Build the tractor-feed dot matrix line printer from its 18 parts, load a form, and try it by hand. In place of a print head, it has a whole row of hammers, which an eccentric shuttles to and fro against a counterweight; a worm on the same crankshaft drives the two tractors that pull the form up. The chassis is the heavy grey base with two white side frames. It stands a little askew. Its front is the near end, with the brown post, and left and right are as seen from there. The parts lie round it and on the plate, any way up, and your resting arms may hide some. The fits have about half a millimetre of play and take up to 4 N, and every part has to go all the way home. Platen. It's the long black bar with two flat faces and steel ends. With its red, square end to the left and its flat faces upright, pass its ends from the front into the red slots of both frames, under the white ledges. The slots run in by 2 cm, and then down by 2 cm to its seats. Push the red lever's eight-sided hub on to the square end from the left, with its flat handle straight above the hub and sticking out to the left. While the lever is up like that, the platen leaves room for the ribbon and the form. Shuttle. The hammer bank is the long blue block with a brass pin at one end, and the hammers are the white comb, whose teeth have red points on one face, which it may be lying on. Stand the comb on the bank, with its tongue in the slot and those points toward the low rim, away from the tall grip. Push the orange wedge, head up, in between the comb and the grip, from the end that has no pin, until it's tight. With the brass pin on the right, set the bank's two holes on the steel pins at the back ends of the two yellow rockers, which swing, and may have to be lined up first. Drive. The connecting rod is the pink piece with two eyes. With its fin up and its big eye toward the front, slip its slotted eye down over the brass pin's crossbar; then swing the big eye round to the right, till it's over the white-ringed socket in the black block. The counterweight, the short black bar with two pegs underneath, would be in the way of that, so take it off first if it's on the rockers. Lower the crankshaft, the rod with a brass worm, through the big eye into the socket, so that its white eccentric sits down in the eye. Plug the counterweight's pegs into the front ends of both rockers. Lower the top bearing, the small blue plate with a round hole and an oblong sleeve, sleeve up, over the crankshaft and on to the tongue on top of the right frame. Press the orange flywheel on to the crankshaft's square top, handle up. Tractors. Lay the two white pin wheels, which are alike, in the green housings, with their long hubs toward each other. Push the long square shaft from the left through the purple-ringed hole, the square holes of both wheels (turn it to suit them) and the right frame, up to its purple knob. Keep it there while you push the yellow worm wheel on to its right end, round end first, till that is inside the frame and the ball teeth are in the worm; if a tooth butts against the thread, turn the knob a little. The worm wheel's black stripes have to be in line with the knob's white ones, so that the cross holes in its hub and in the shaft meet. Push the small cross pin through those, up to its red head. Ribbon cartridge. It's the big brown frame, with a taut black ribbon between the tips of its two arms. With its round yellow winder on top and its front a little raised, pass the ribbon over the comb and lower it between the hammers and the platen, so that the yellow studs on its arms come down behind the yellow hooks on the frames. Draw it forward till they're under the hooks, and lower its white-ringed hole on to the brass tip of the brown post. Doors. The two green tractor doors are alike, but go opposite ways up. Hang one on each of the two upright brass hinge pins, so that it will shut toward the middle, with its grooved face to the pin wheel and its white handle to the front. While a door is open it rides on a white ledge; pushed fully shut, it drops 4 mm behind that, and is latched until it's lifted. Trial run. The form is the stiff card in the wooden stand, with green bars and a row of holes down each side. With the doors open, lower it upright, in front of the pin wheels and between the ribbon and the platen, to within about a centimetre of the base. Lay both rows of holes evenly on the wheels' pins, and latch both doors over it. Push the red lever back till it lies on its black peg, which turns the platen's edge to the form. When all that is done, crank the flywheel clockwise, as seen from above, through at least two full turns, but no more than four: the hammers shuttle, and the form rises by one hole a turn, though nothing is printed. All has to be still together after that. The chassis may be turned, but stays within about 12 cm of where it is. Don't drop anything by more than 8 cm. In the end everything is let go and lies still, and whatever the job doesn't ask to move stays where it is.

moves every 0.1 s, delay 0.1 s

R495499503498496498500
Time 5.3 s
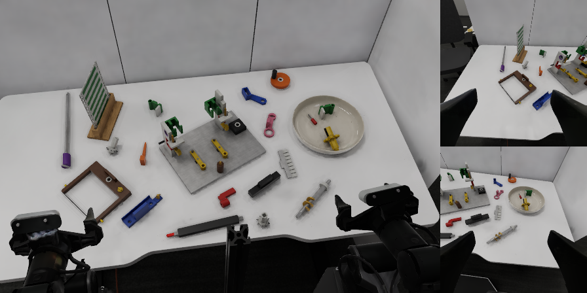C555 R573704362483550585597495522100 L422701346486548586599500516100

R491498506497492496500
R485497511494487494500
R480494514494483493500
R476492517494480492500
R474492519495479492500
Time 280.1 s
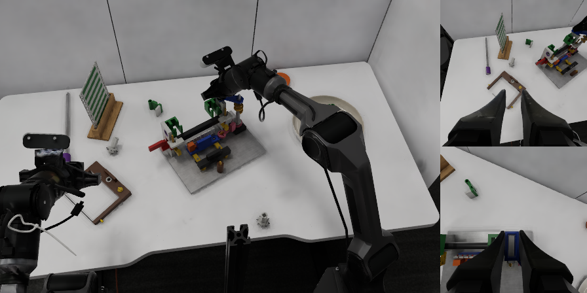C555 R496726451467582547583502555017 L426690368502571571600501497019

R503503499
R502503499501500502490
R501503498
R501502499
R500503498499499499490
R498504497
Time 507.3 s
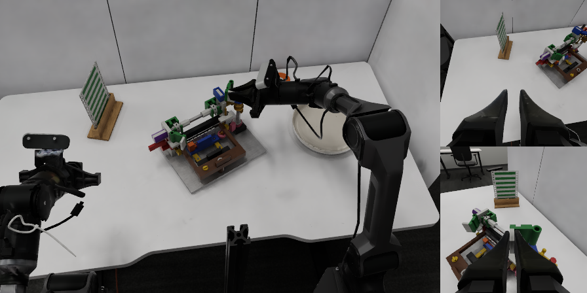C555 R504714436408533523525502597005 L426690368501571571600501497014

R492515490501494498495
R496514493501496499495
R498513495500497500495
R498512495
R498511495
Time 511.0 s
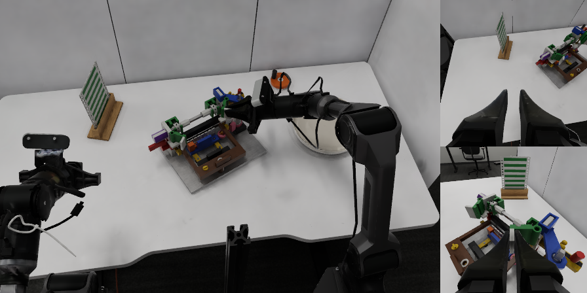C555 R502725432408535518519501598005 L426690368501571571600501497014

R499502500
R500504500
R500505500
R500505500
R499505500
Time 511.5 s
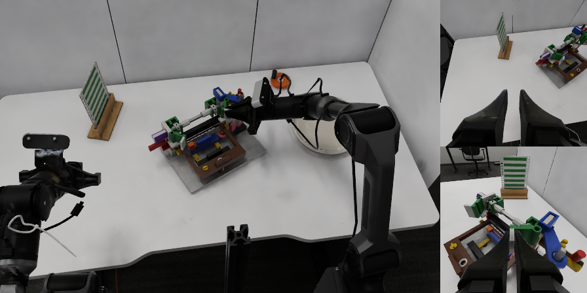C555 R502726432408534518519500598005 L426690368501571571600501497014

R499505500
R500504500
R500503499
R500503500
R500503500
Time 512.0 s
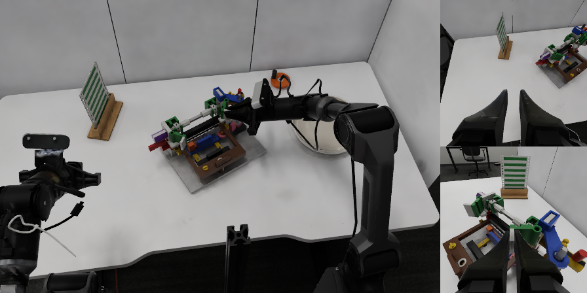C555 R502727433407533518519500598005 L426690368501571571600501497014

R500503500
R500502500
R500502500
R500502500
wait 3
R500505500
R500508500
R500510500
R501510500
R501508500
R500508500
R499508499
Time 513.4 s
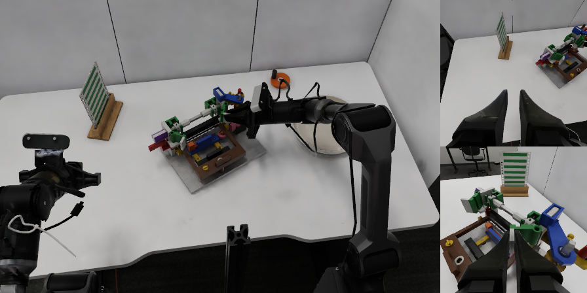C555 R502730433407534518519501598005 L426690368501571571600501497014

R498507498499499500495
R498504498
R499501498
R499501498
R498501498
R498501498
R499501499
R499501499
hold
R501501500500500500495 L504499512499503499500
R504502502499501499495 L509498523499507499500
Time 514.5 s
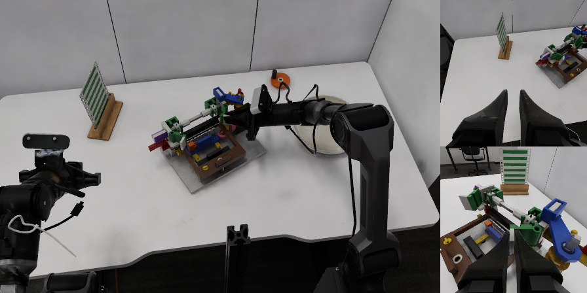C555 R502732433407534518519501598005 L426690368502571571600501497014

R504502502499501499514 L511499536499509499504
R502502501499501499509 L511500542499510498500
R502502501499500499505 L509501541499509498500
R510495500 L506502542500508497500
R517491499 L503504543501506497500
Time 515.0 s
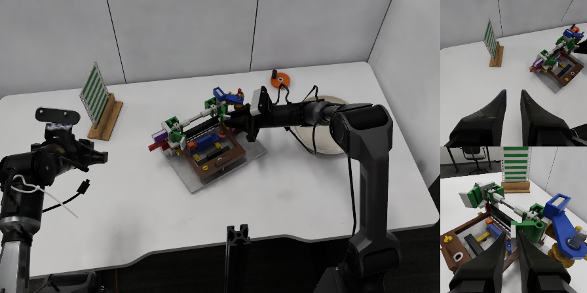C555 R502734432408535516519503598014 L430690382511572568599499485017

R522487498 L501505544501506497500
R519476499503502501500 L497507544502505497500
R515467499504502501500 L493508544502504497500
R511462500505502501500 L491509544503503497500
R507471500504501501500 L494505530502502498500
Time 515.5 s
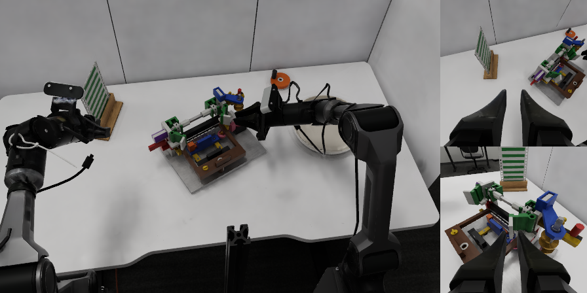C555 R508731432408536518520503598014 L429693398518572567598496478017

R503472503506504500500 L491507528502501499500
R500470507508508500500 L487510531502500499500
R499466511511511499500 L484514537503500498500
R499473511509509500500 L487510527
R500475511509510499500 L486511526502499499500
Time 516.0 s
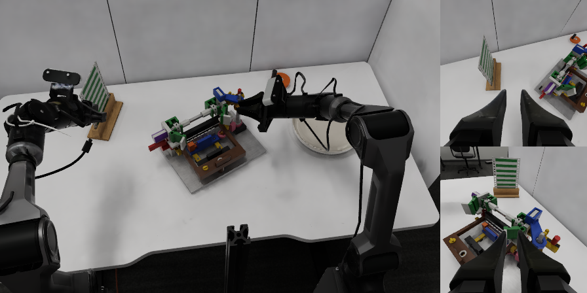C555 R510721434410535527527495596014 L424697413521569569597494477017

R501476511510511498500 L482513528502498499500
R501473513511513497500 L478517533503498499500
R501477510509510498500 L483513523
R504478509508511498500 L482514522502498499500
R506477509508513497500 L479517523502497500500
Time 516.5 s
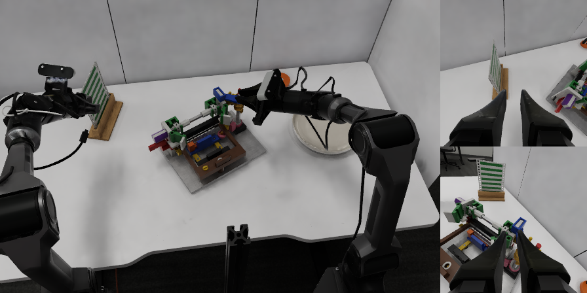C555 R509715437415534541538485591014 L418703423520568571597494478017

R506476509509514497500 L477519525502497500500
R510475507508517495500 L475520523501496500500
R514475505508520493500 L475519521501496500500
R521477500505523491500 L483513514
R526479496503523491500 L491507507
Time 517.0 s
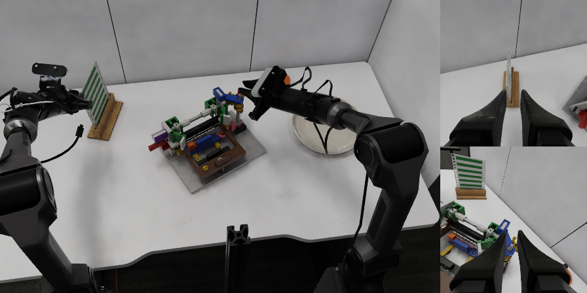C555 R512710440427535559553474581014 L410710432517566573598495482017

R532481489499523491500 L496502502
R535483484496522491500 L498500501
R537483478492521492500
R538483473491519494500
R530486477492514496500
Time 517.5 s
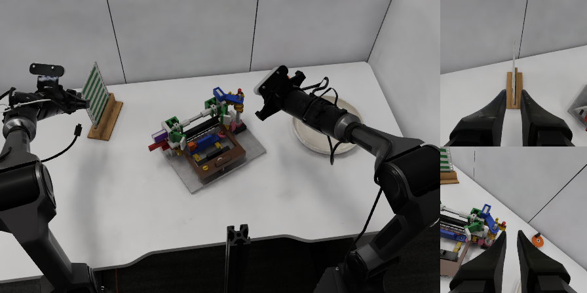C555 R525704435456547577571466561014 L407712434515566574599496483017

R528486475492511498500
R528485472491511499500
R525485473492510500500
R526482472492510502500
R527480470492510503500
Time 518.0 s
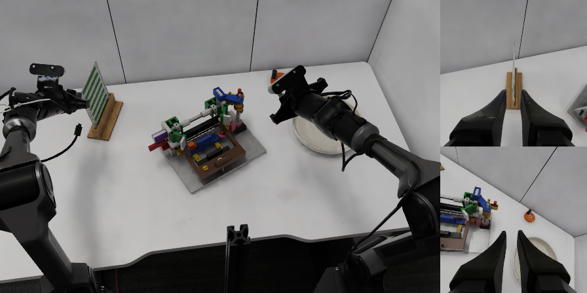C555 R537699426472558577580470552014 L407712434516566574599495483017

R526480471493509504500
R526477470494509505500
R525474470494509506500
R524474472495509506500
R523474469495508507500
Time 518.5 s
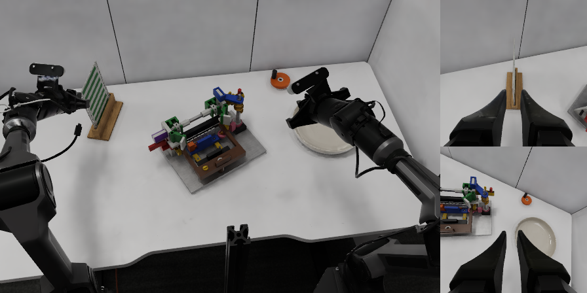C555 R547694414478565573587480544014 L407712434516566574599495484017

R523475466495508507500
R522476467496508507500
R521479464496507507500
R520482461496506508500
R519483461495505508500
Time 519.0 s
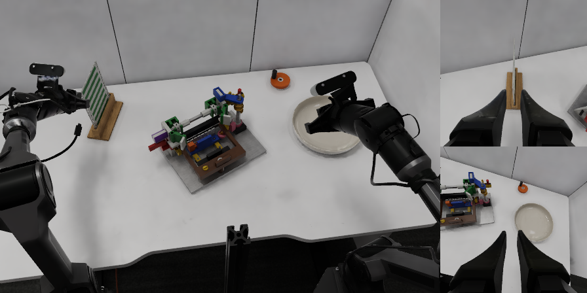C555 R556687401481569570593489536014 L407712434516566574599495484017

R516490462496504507500
R513495465496503506500
R510499468497502505500
R509503473497501504500
R505503480498500503500
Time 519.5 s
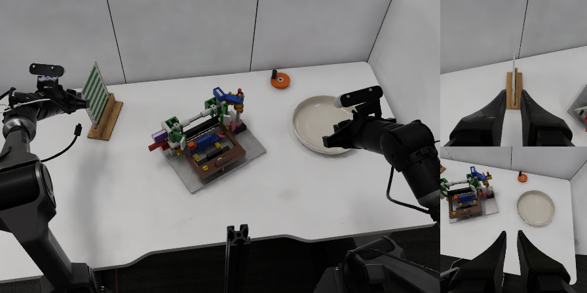C555 R562685388479572566595499531014 L407712434516566574599495484017

R503505487
R502506491
R502508493
R502506495
R502504496
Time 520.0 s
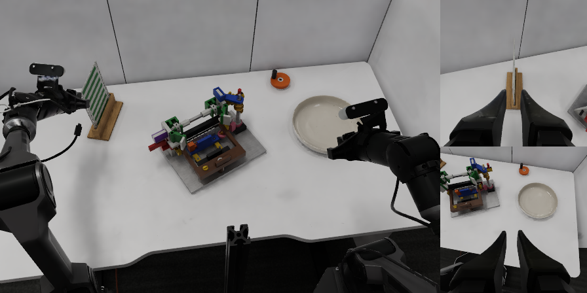C555 R563688384478573564595501531014 L407712434516566574599495484017

R501503497503500502500
R500503497503500502500
R500500498503500502500
R500497498503500501500
R500495499503500501500
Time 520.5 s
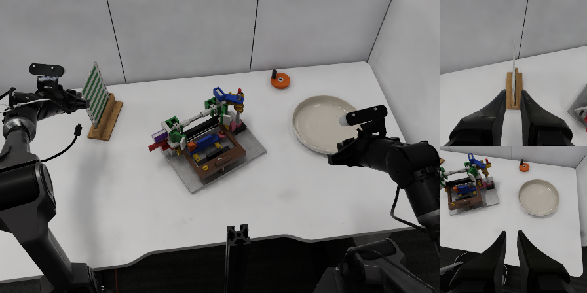C555 R564692383478574564595502530014 L407712434516566574599495484017

R500495499503500501500
R500495499503500501500
R499495499503500501500
R500496499
R500497500
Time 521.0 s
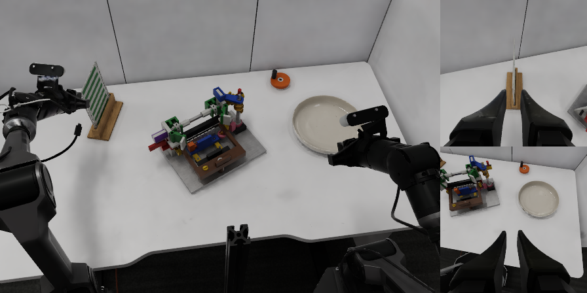C555 R564691383477573565595502530014 L407712434516566574599495484017

hold
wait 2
L502506506
L503510511501501499500
L502510511
L502509511
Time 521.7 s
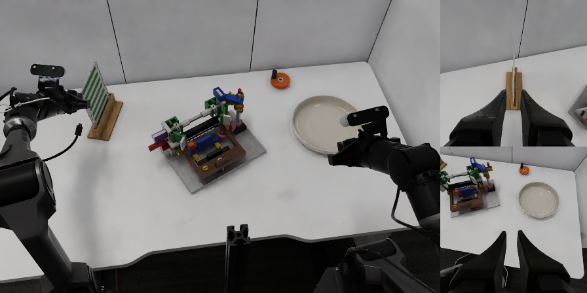C555 R563691383477572566595503530014 L407714435517566573598494483017

L501506511
L502506511
L501503508
L501503508
L501503508
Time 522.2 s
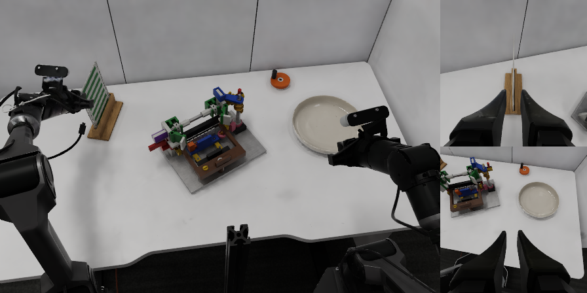C555 R563691383477572566595503530014 L408717438518566573598493482017

L502504508
L502504508
L501503507
L501501505
L500500503
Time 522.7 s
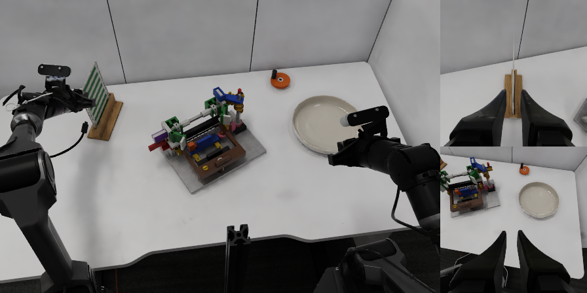C555 R563691383477572566595503530014 L408719441518566573598493482017

L500499502
L500499502
L500499502
L500499502
hold
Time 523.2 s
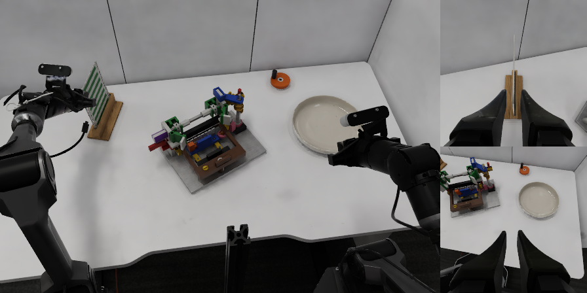C555 R563691383477572566595503530014 L408719441517565574598494483017

hold
hold
hold
L500500500500500500483
L500500500500500500483
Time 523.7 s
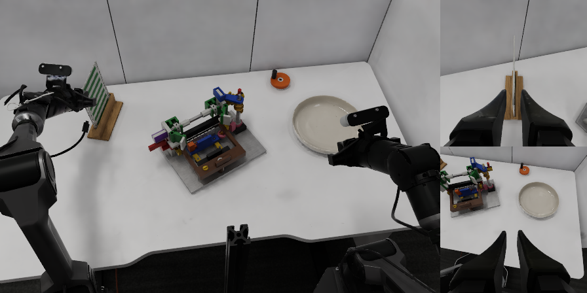C555 R563691383477572566595503530014 L408719442517565574598494483011

L500500500500500500495
hold
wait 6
R491500508501497501500 L500489500
R483500516503495503500 L501479500
R473500525504493504500 L501471499
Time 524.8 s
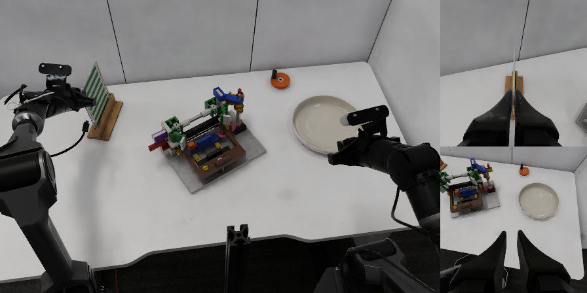C555 R563690384476571566595503531014 L408718442517565574598494483002

R467502530504492505500 L501466498
R471504525503493505500 L501469497
R470506525503494506500 L505469497501502500499
R467507525503493506500 L509468497
R467509523503493505500 L510469497501503500499
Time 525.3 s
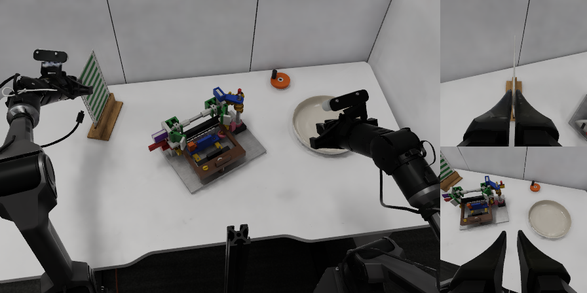C555 R552689395466564569591506540014 L409708442517565574598495482002

R466511522503494505486 L521472495501506501499
R464513522503494506486 L531476494500509502499
R465513520502495506500 L534479494500510502499
R464515520503495506500 L537481493501511503499
R463517519503495506500 L538481492501512503499
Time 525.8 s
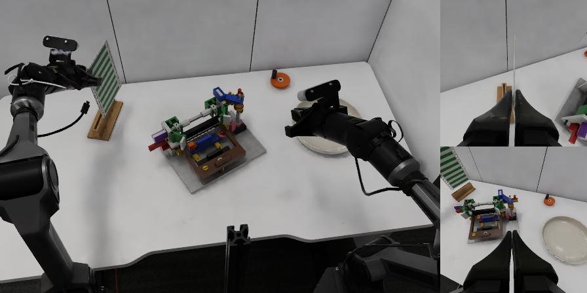C555 R538692405455557569587510548000 L419699442523565572596497473002

R465516517504496505500 L535483492502511503499
R465518516504496505500 L536483490502511504499
R463520516504497506500 L536483488502511504499
R466520514504497505500 L535484488502511504499
R465522512504498505500 L535483487502512504499
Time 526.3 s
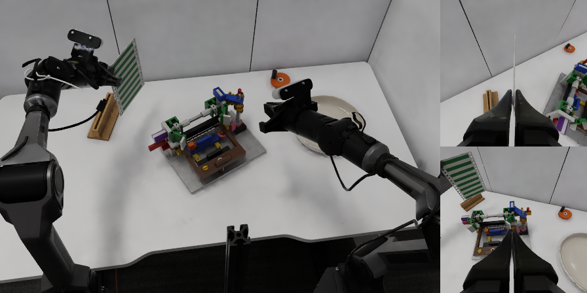C555 R523697413448548571584513553000 L434695440532565569591501458002

R464525511505498505500 L536484486502512504499
R467525509505498504500 L533484486502511503499
R467528507505499504500 L534484484503512504499
R467529505506500503500 L536484482503513504499
R472527503506500502500 L531485483503511504499
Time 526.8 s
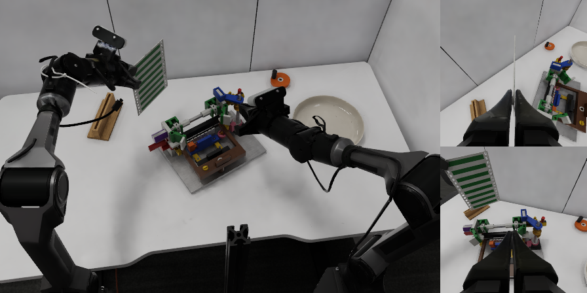C555 R511704418443539573582514556000 L447691436539565565584504446002

R475529500507501502500 L532485481503512504499
R476531498508501501500 L533485479503512504499
R479529496507501500500 L530486480503511504499
R482529493507501499500 L530487478503512504499
R484529491508502499500 L531486476503513504499
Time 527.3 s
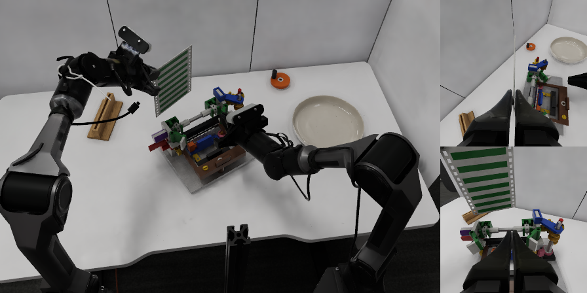C555 R499714420443529577582510557000 L462687429547565560573509432002

R487526491508501499500 L527488478503511503499
R491522491507501498500 L525490478503510503499
R495518491505501498500 L521492480503509503499
R496516491504500498500 L518495481503508503499
R497515492503500498500 L514498483502507503499
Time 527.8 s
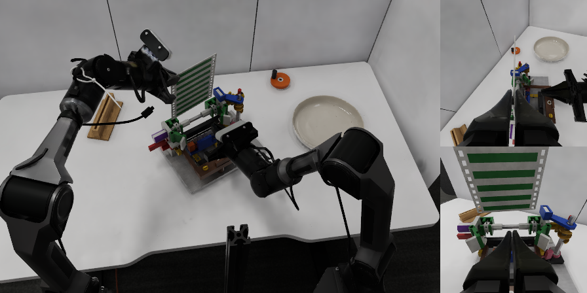C555 R494722418445520581583504556000 L474683422554564554562514423002

R498512493 L509499487501505502499
R500509493 L505503491501503502499
R501508494 L502505493
R501508494 L502507493501502501499
R500508494 L501505495
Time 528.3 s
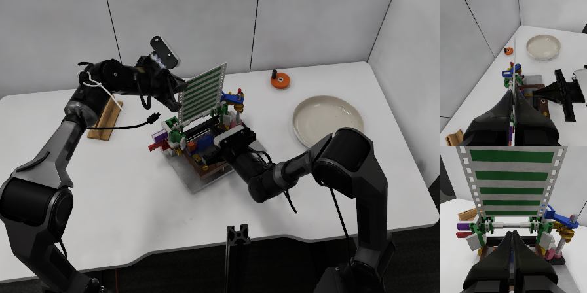C555 R493723417445517582583502555000 L479685417556566551555516418002

R500508494 L501504496
R501507496 L502503496501501500499
R501504498 L502501497
R500502499 L501499497
L500498498
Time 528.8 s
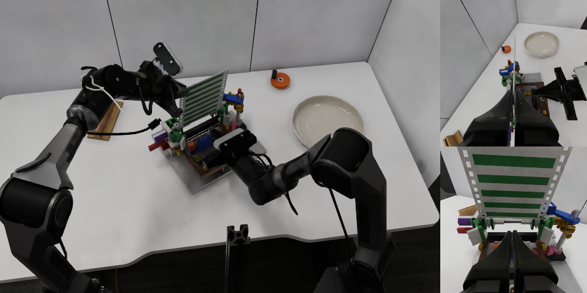C555 R494725416445519582583501556000 L480687416556566550553517417002

L500498498
L500497498
L500497498
L499497499
L499497499
hold
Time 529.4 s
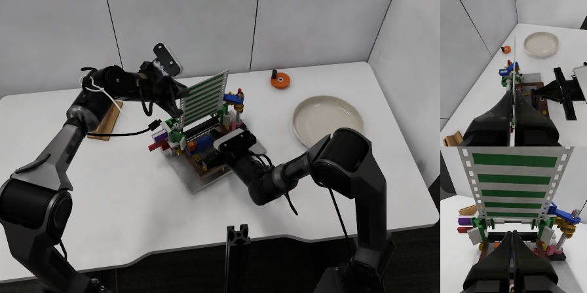C555 R493725416445519581583501556000 L480687416556566550553517417002

hold
hold
hold
L497503502501499499499
L495506503501499498499
L494512504
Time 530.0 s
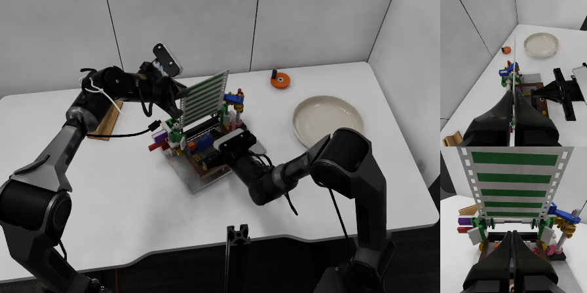C555 R493725416445519581583501556000 L480687416557565550554517417002

L495516505
L496518505
L497517505
L497517505
L498518504
